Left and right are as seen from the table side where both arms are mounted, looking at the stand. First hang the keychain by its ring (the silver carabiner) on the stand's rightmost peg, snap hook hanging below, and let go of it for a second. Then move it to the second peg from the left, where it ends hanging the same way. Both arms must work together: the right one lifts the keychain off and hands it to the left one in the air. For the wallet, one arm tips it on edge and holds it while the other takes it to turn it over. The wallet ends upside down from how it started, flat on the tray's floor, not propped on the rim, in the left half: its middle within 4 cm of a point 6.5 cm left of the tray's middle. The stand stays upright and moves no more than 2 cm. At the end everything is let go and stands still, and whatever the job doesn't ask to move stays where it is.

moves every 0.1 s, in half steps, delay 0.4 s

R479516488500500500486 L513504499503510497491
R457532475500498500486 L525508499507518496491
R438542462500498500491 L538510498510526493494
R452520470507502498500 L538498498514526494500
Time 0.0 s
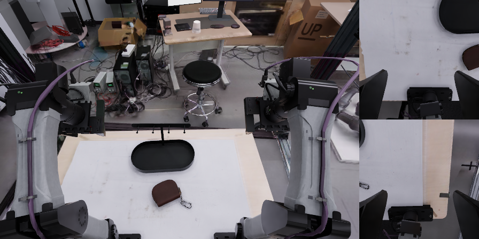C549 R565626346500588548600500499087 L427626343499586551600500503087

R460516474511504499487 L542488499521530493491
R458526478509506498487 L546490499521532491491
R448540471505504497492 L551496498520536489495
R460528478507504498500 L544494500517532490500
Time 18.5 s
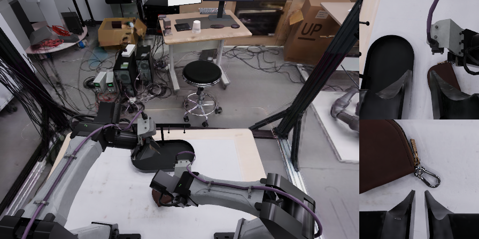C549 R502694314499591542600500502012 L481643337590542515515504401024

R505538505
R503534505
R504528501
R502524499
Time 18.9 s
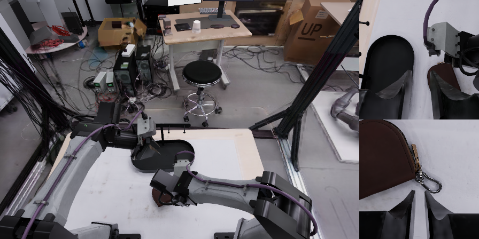C549 R501696315499591542600500503012 L481643337590542515515504401024

R505524497
R505524497
R505524497
R505520495
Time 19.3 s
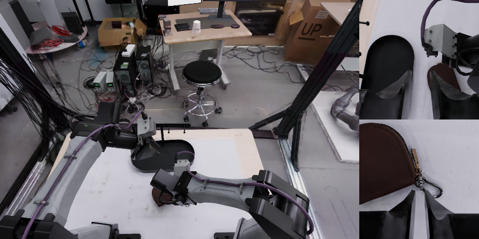C549 R501698316499590543600500503012 L481643337590542515515504401024

R501512496
R499504498
hold
hold
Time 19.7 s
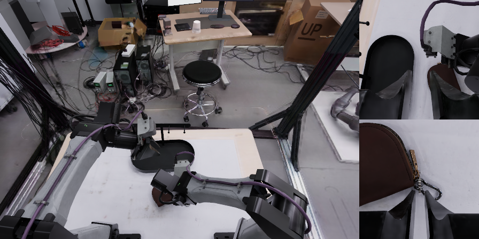C549 R502700316500591542600499504012 L481643337590542515515504401024

hold
hold
R502502501
R502504501
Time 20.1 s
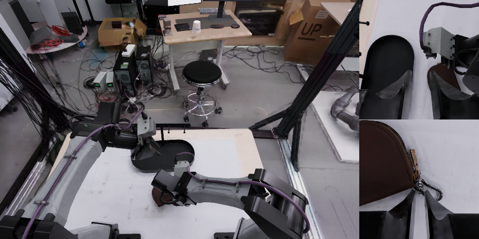C549 R502701316499591541600499505012 L481643337590542515515504401024

R502504501500502500488
R499502502500502500488
hold
hold
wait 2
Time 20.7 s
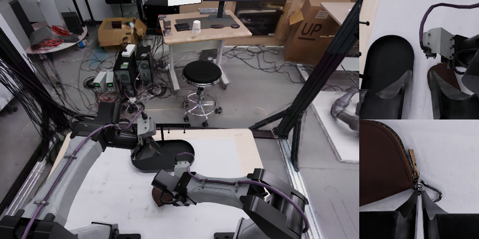C549 R502701316499592540600499505003 L481643337590542515515504401024

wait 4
R504490501
R510480501
R513454498
R516428496
R517412499505494505499
R517406507508488509499
R527422516510474509499
R533438524512460510499
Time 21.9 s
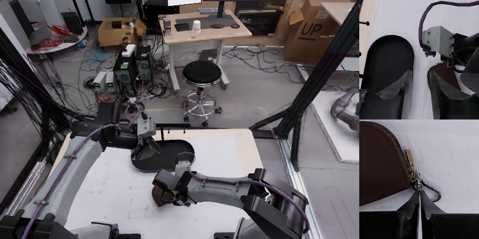C549 R503700316500592540600498504002 L481643337590542515515504401024

R531448530515450513499
R532458528515444513499
R518462530518438516499
R504458537522436519499
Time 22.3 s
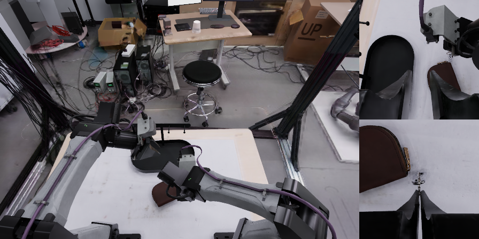C549 R506689318494590543600503508002 L481643337590542515515504401024

R493456538523434521499
R489454538525432522499
R483452539526432524499
R479450536528432525499
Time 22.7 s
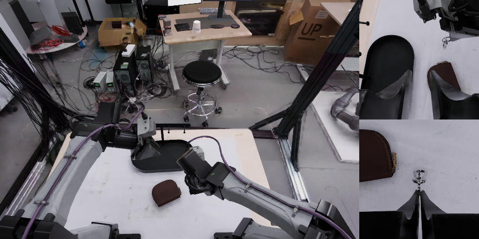C549 R513684324481587545596508527002 L481643337590542515515504401024

R475448537528430527499
R471442537530430527499
R465438542532430528499
R457428548535430531499
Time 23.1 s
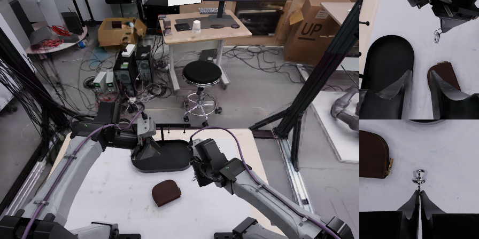C549 R516681331464583543586513549002 L481643337590542515515504401024

R454422551537432531499
R454420551539434532499
R453422549537434531499
R452424545535434531499
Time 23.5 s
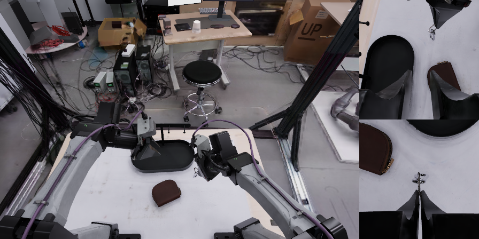C549 R517679336446577535570518569002 L481643337590542515515504401024

R452428538533434530499
R452432530529436529499
R453436526527438529499
R457440521523444527499
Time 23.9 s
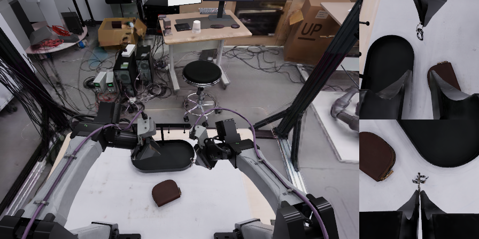C549 R513673345430567526548516586002 L481643337590542515515504401024

R464446510520454524499
R474454505513466520499
R480460503510478517499
R484464504506484514499
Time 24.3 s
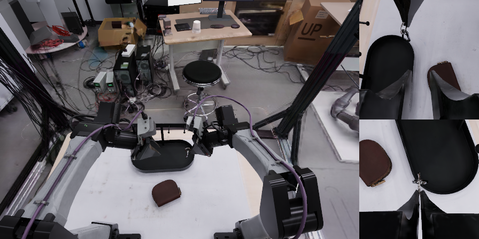C549 R507668354419557513522510597002 L481643337590542515515504401024

R484468504505490512499
R484466506503490511499
R485466508503492511499
R485466510503492511499
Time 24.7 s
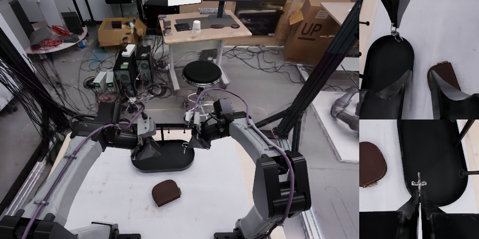C549 R505665358415552505508504600002 L481643337590542515515504401024

R486468504503492511499
R488468499501494511499
R487468494501494511499
R488468492501494511499
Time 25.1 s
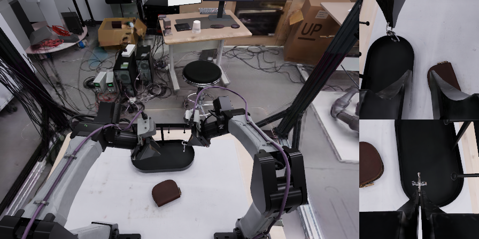C549 R504665360415552504507504600002 L481643337590542515515504401024

R487468494503494511499
R487468494503494511499
R489472495502494509499
R491480493502496507499
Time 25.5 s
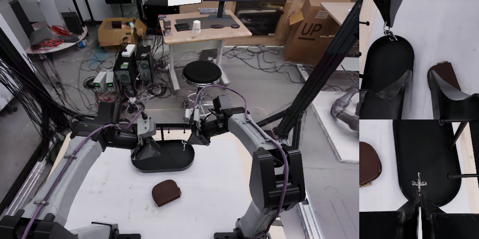C549 R504665361415552504507504600002 L481643337590542515515504401024

R495490495
R497496495
R499500496
hold
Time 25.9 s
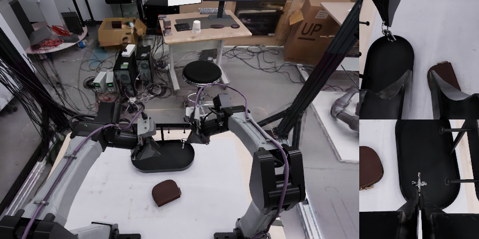C549 R503662361413549503505503600002 L481643337590542515515504401024

hold
hold
hold
hold
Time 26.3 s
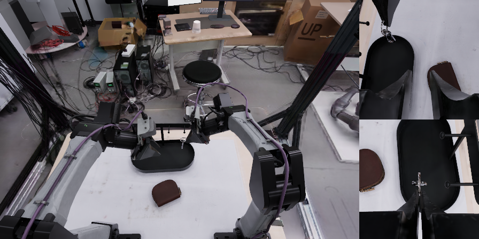C549 R502661361412548502504503600002 L481643337590542515515504401024

hold
hold
hold
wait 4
R504498509
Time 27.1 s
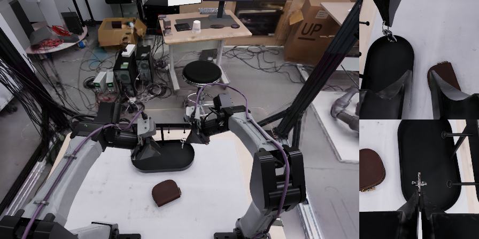C549 R503661361412548502504503600002 L481643337590542515515504401024

R506494516
R504490522
R506488529
R506494529
R504504528
R502510528494500500499
R502508528494500500499
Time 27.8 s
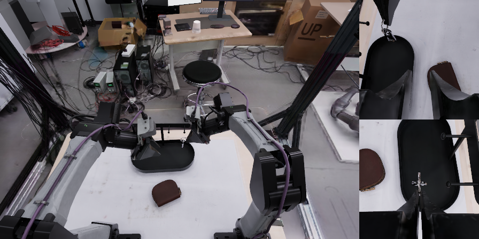C549 R503660361412547502504502600002 L481643337590542515515504401024

R502508523
R501506517
R500506515
R500506515
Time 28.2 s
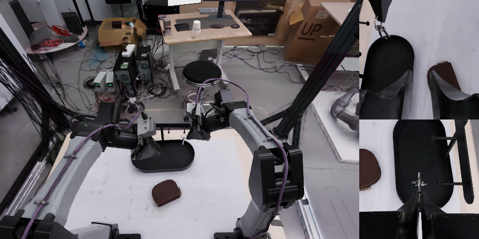C549 R503659364412548503504501600002 L481643337590542515515504401024

R500506515
R500506515
R501506511
R501502504
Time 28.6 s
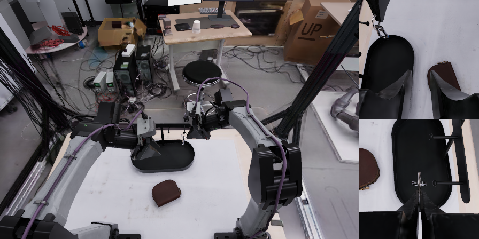C549 R503659365412548503504502600002 L481643337590542515515504401024

hold
hold
hold
hold
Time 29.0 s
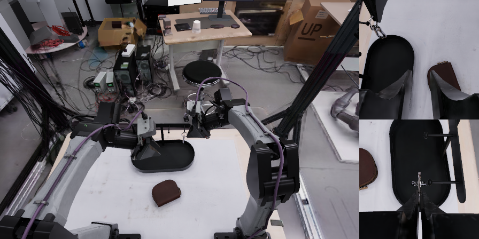C549 R504660366412548502504503600002 L481643337590542515515504401024

hold
hold
R499502504
R500502508
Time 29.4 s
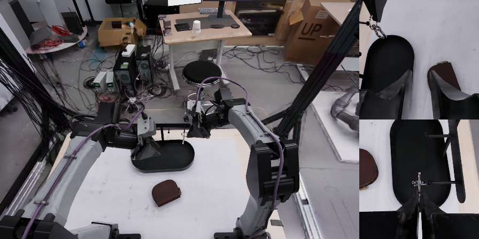C549 R503660366412547502504503600002 L481643337590542515515504401024

R499502512
R499502512
R499502510
R501500511
R501500511
R501500511
R501502511
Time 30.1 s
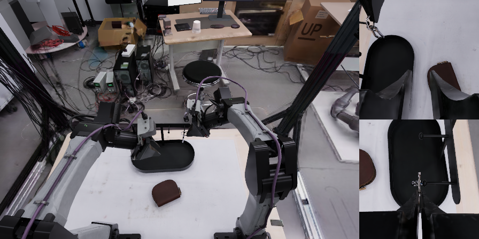C549 R503660368412547502504503600002 L481643337590542515515504401024

R501502511
R500500506
hold
hold
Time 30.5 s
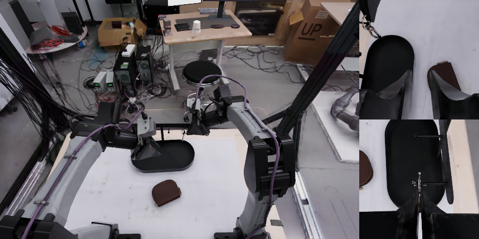C549 R503660370412547502504503600002 L481643337590542515515504401024

hold
R501502504
R504502509
R504504514
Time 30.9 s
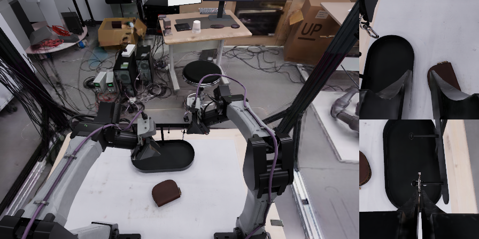C549 R503660371412547502504503600002 L481643337590542515515504401024

R504508516
R502506509500500500518
R501504502500500500518
R500502500500500500514
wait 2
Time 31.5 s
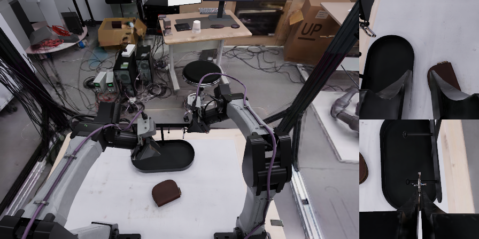C549 R504661373412547502504503600003 L481643337590542515515504401024

hold
hold
hold
R508498500
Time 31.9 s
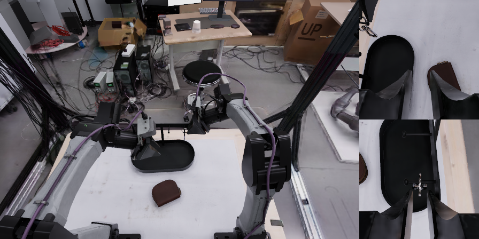C549 R504661374412547502504503600019 L481643337590542515515504401024

R515494500
R517492499
R517492499
R516492494
R514492494
R512496495
R506498493
R502502494
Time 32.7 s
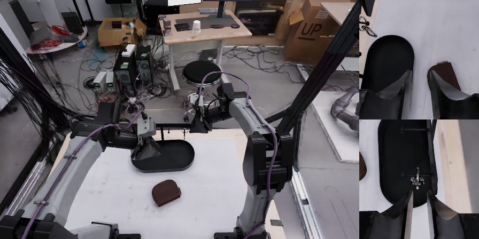C549 R506659374412547503504502600019 L481643337590542515515504401024

R500502494
R499502496
hold
hold
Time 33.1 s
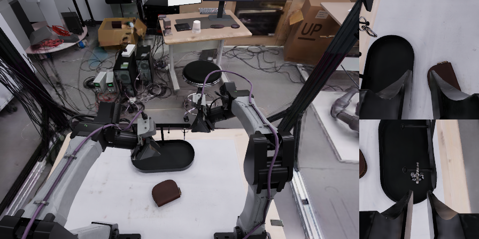C549 R508658374412548503504502600019 L481643337590542515515504401024

hold
hold
hold
hold
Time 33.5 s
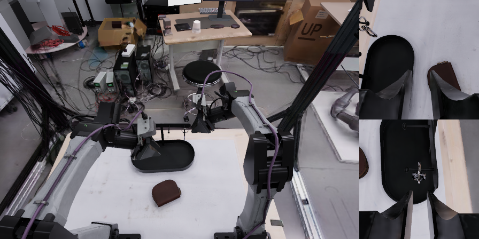C549 R508659374412547502504503600019 L481643337590542515515504401024

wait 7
R494504500
R487508501
R484510499
R481514501
R480516498
R480520496
R480520496
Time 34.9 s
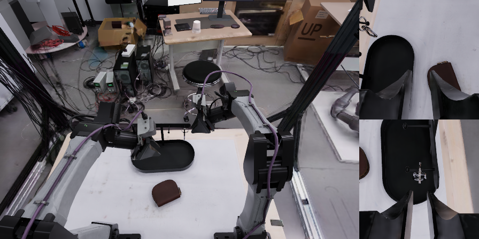C549 R508659374412547502504503600019 L481643337590542515515504401024

R485518496
R487516496
R493510496
R495508496
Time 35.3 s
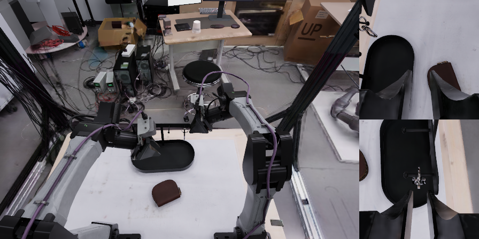C549 R506659374412547502504503600019 L481643337590542515515504401024

R495510495
R495510495
R497506495
hold
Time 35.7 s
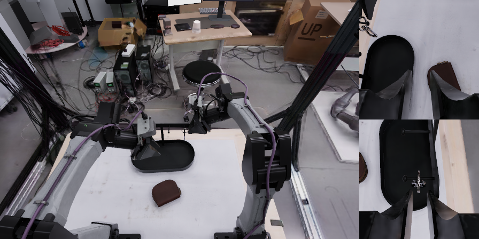C549 R505660374412547502504503600019 L481643337590542515515504401024

R500494500
R502494501
R502494499
R502492499
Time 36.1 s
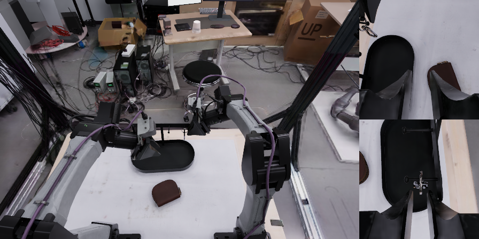C549 R504662373412547501504505600019 L481643337590542515515504401024

R501494498
R501496498
hold
hold
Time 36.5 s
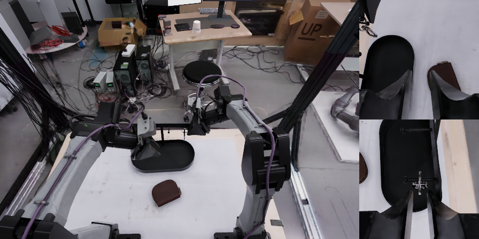C549 R504662374412547502504505600019 L481643337590542515515504401024

hold
R500502500498500499481
R500502500498500499481
R500502500498500499492
